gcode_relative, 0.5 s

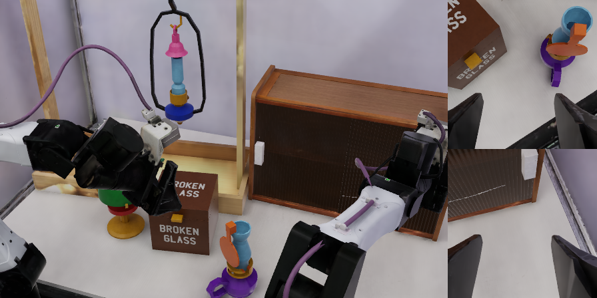R 340 -420 255, 90 -29 -34, -30 -95 0, 60. L 150 40 269, 74 -45 -50, -53 -85 -1, 60. Camera -545 -301 884, 79 26 -55, 31 -95 0

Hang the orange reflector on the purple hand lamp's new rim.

T1 G91 G1 X0.0 Y0.0 Z0.0 A0.0 B0.0 C0.0 S60.3
T2 G91 G1 X-1.0 Y6.9 Z4.2 A0.2 B0.3 C0.5 S59.8
